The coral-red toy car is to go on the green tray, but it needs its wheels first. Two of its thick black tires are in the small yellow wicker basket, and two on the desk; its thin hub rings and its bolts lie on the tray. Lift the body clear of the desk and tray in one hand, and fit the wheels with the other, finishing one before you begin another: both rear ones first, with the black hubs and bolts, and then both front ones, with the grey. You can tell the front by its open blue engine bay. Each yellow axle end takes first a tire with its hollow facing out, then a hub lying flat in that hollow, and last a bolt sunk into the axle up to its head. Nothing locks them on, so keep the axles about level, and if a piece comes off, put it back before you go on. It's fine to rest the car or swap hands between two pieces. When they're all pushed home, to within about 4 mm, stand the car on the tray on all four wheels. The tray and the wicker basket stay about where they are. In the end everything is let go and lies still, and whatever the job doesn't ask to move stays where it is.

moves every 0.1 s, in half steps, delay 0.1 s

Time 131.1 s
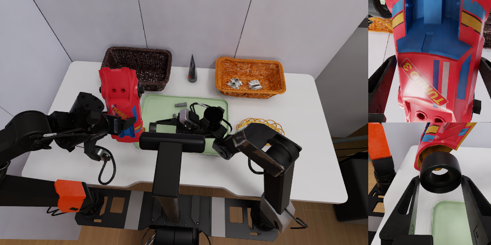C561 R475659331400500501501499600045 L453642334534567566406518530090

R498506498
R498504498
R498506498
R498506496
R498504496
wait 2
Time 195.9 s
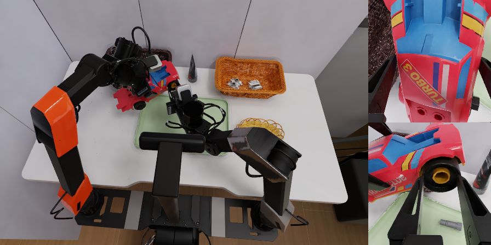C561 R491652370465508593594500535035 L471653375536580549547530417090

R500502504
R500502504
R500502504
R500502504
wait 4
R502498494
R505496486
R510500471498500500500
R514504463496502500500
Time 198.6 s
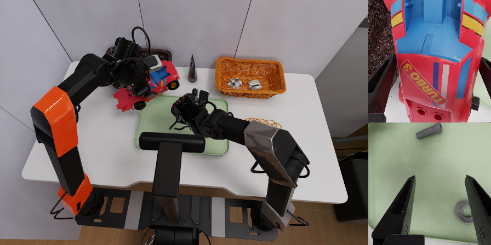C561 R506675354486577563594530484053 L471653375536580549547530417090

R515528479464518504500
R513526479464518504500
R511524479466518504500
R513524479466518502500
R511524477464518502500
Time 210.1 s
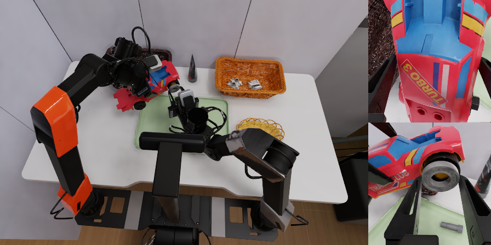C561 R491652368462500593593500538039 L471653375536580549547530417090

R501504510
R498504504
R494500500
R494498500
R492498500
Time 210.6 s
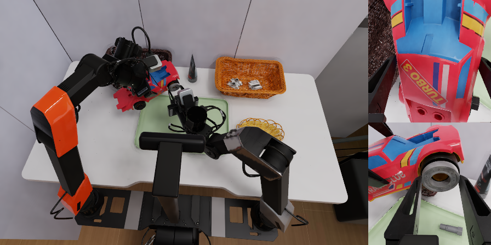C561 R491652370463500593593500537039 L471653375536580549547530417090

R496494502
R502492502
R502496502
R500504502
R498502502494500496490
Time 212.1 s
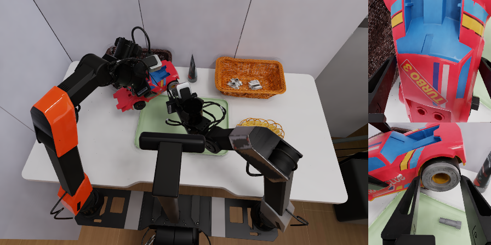C561 R491652371464512592593499537050 L471653375535580549547530417090

hold
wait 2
R503502490508500503500
R505504482516500507500
R505512484510500503500
R501514488506500500500
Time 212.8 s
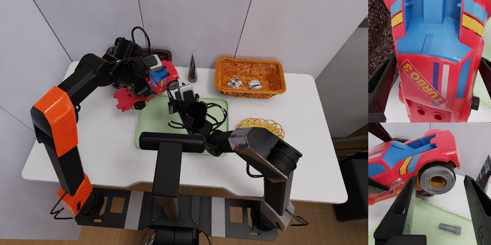C561 R492650369464502593593502536051 L471653375535580549547530417090

R501510490506500500500
R501508492504500500479
R500510496500500498479
R498506498500500500489
R498506498
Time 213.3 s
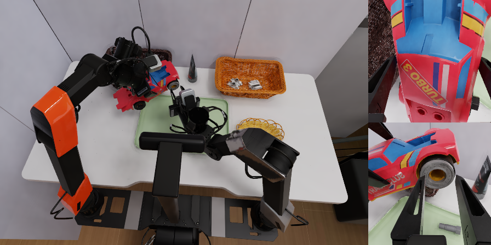C561 R493651368464499593593501536031 L471653375535580549547530417090

R498506498
R498508496
R496504504
R497502510
R497500512
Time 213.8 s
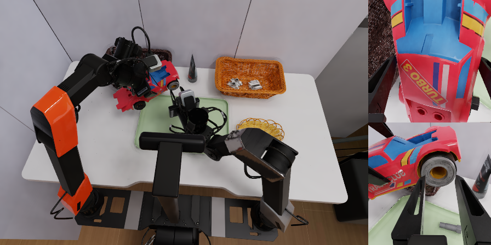C561 R492652368464500593593501536031 L471653375535580549547530417090

R497498514
R495498514
R497498514
R499498514
R499498510
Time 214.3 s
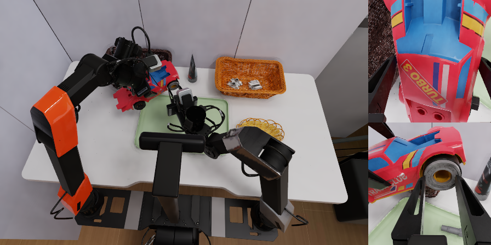C561 R491652370463500593593501537031 L471653375535580549547530417090

R500498506
R502498506
R502498504
R502498504
R502498504
R502498504
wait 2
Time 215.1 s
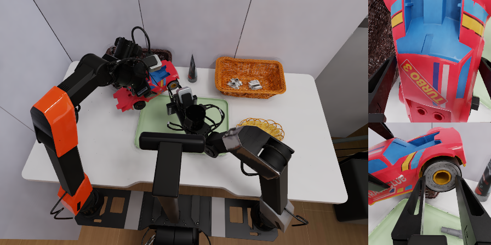C561 R490652371463500593593501537031 L471653375535579549547530417090

hold
R504498496
R505498488
R510500473500498498500
R512502463498496496500
R516504467495488490500
R514510471491480485500
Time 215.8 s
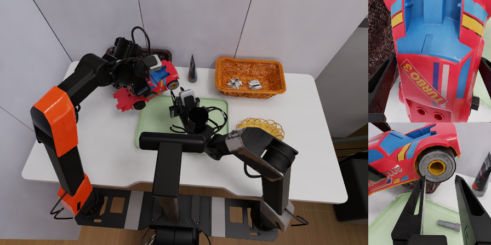C561 R493654367460503592592498540031 L471653375535580549547530417090

R515516483489476479500
R518514497489476477500
R514514505489474477500
R511514509489472479500
R507514520489472481500
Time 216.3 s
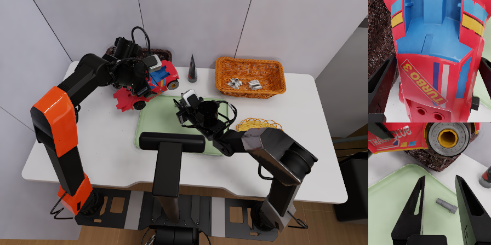C561 R494661366441524577577486563031 L471653375535580549547530417090

R506518528491472479500
R504518536491472479500
R502524538489472479500
R506528538489470479500
R508530538489470479500
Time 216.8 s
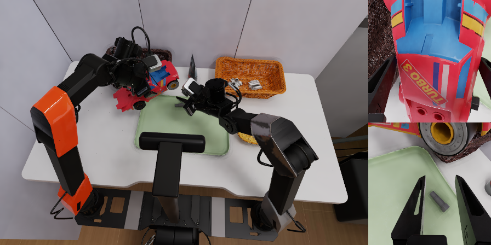C561 R496665373428542556552479583031 L471653375535580549547530417090

R512534535487470481500
R514536529487468483500
R519542523487468481500
R521546521487468481500
R519552515487468483500
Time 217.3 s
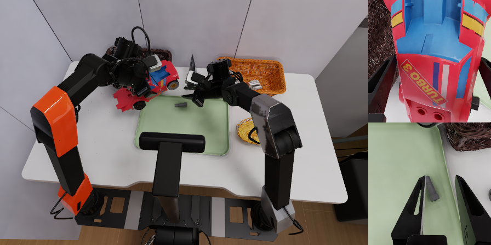C561 R500672378424558529521480596031 L471653375535580549547530417090

R519556513489468485500
R510542507491482491500
R504540508492486493500
R502538502496482492500
R502532506498484494500
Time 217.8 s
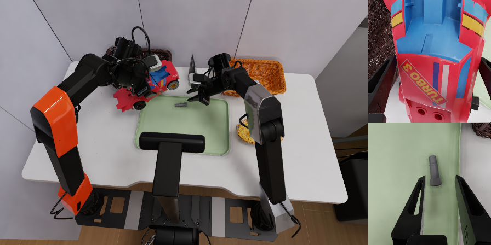C561 R503681380426566511500483599031 L471653375535580549547530417090

R504534504494488492500
R500524502496492496500
R498520502498494498500
R498518500498494498500
R498516500
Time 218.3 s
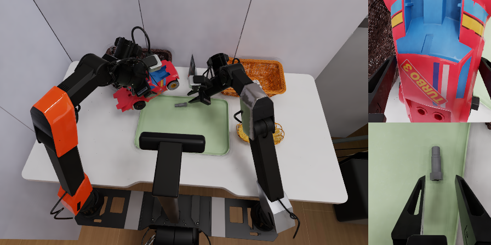C561 R504686381428569504492486599031 L471653375535580549547530417090

R498518500500494498500
R498516500500494498500
R496512500
R496508498
R498502498
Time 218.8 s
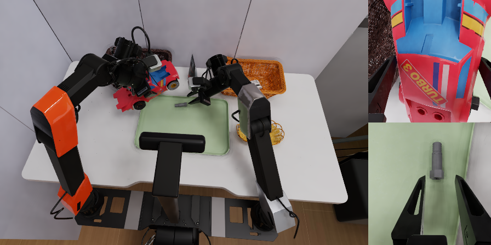C561 R504689381429570502490486599031 L471653375535580549547530417090

hold
hold
R498500496
R498500496
R498500498
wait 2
R494508498
R490516499
R490526499498502498500
R488532501
R488534499
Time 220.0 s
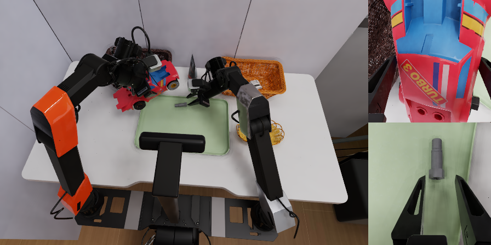C561 R503693382428570503491487599031 L471653375535580549547530417090

R490534499500502500500
R494526500
R496516498
R496506498500500498477
R498504498500500498477
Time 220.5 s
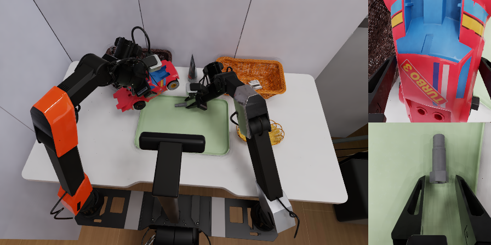C561 R502698382428569503491486599020 L471653375535580549547530417090

R498502498500502498489
R498502498500502498489
R498504498498500498489
R500494498
R502484500
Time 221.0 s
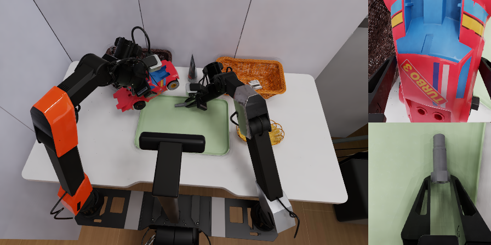C561 R502698382428570503491487599020 L471653375535580549547530417090

R506472500
R510464499
R510464499
R510468499
R508480501
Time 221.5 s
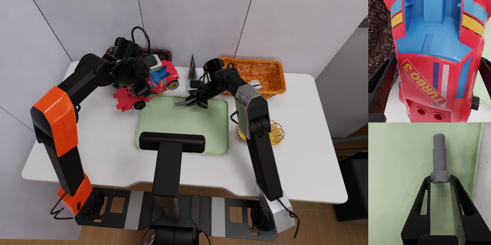C561 R503692380429571501490489599020 L471653375535580549547530417090

R504486504
R504494504
R504496504
R504496504
R504496504
R504498502
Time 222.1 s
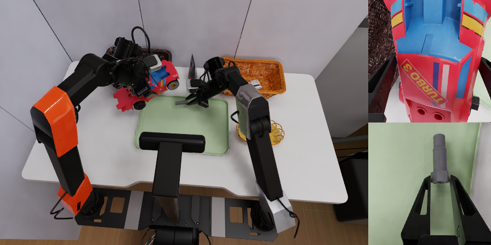C561 R503691380429570502491488599020 L471653375535580549547530417090

hold
hold
hold
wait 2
R500488494498508500490
R499476488494516500490
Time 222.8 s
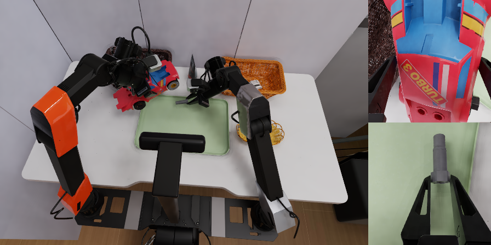C561 R503690380429570503493489599020 L471653375535580549547530417090

R499456478492526502490
R498442474492532502490
R496436468494532502490
R488434467496532504490
R488442467496532506490
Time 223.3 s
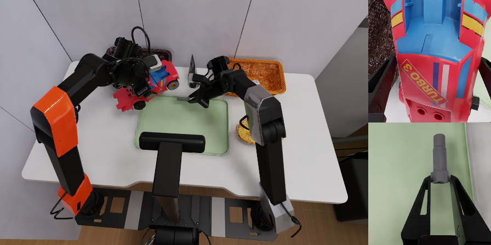C561 R504680377431570518523498597020 L471653375535580549547530417090

R486448467496532506490
R486454463496534504490
R485454459496534506490
R487454451497532508490
R491454448497532508490
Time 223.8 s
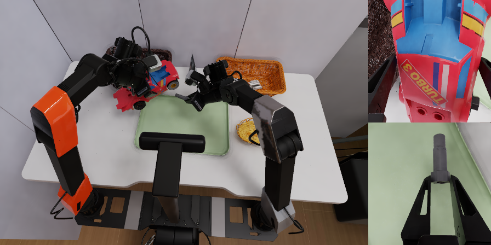C561 R502671369437569536554506584020 L471653375535580549547530417090

R493454444499532508490
R494454442499532508490
R495452444499532510490
R493452450501532512490
R490454461503532514490
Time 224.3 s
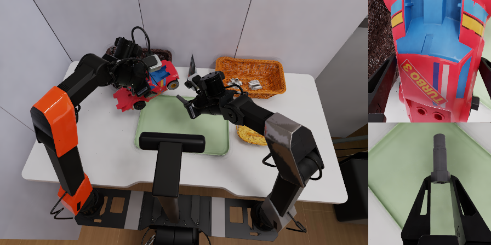C561 R502662358447566553578513562020 L471653375535580549547530417090

R488458469503530514490
R483462479503530516490
R477464487505530516490
R476474499505522512490
R476484505503514510490
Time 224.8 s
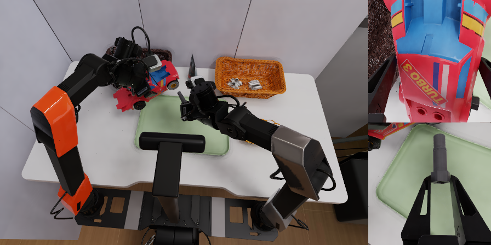C561 R499653355457559568590521539020 L471653375535580549547530417090

R483490511502512508490
R484500505500506504490
R486502507
R489504511
R489504513500502502490
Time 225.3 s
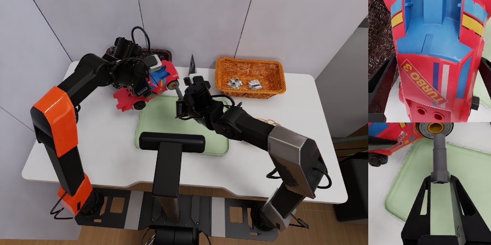C561 R497652357458557571591524534020 L471653375535580549547530417090

R491506511
R492504506
R494502502
R496500500
R496498500
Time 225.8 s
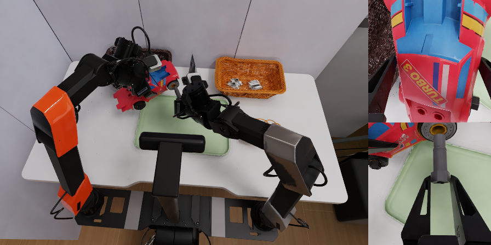C561 R496653358458556571591524534020 L471653375535580549547530417090

R496498500
R496500500
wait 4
R498504500
R494506500502502500490
R494506506
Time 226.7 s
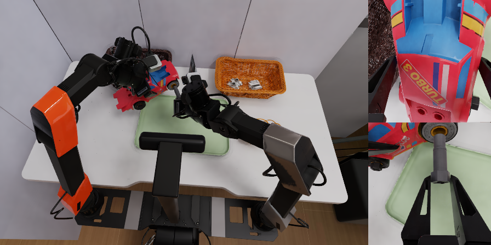C561 R496652359459555572591525533020 L471653375535580549547530417090

R497504510
R497506510
R497504508
R496504506
R496502506
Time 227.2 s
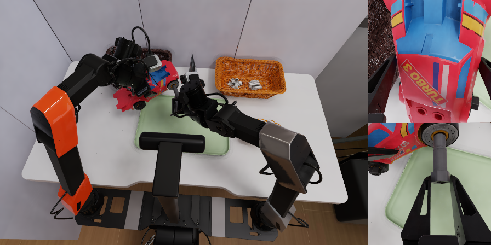C561 R494653360459556572591525532020 L471653375535580549547530417090

R498506504
R498508504
R498504506
R499500508
R500502506
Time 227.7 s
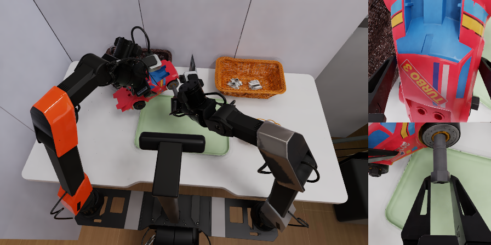C561 R494654361459555572591525532020 L470653375535579549547530417090

R502500504
hold
hold
R500496508492498497490
R499492512481496491490
R497490520482496493490
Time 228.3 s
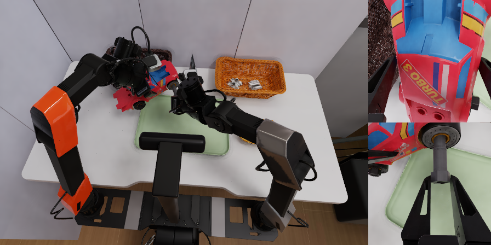C561 R494653362459561568591524533020 L470653375535579549547530417090

R493494522486496495490
R492500527492498497490
R490502527
R490502525
R491502521
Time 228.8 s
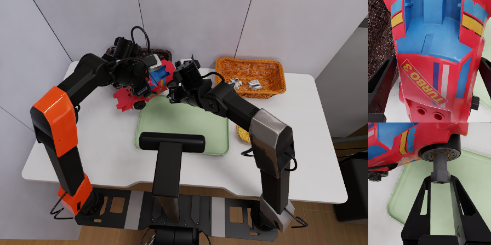C561 R492652366460567563591525532020 L470653375535579549547530417090

R495502512502500500514
R498502506502500500512
R500500502500500500508
hold
hold
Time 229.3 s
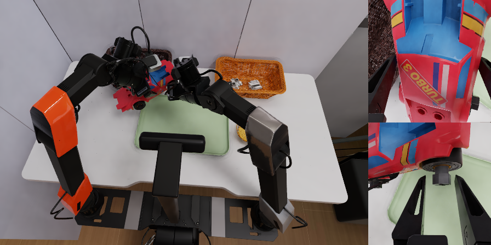C561 R491652368460566563591525532031 L470653375535580549547530417090

hold
R505498486
R510498473
R508498475
R507488482
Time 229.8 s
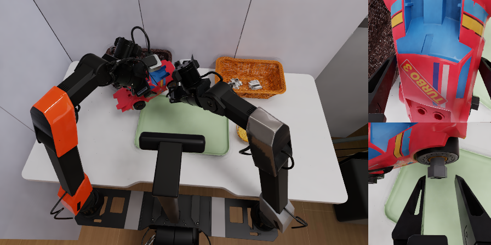C561 R493654366461568562592524532031 L470653375535580549547530417090

R503490484
R499496486502500500478
R498496492502500500478
R498496494500500500489
R498496496
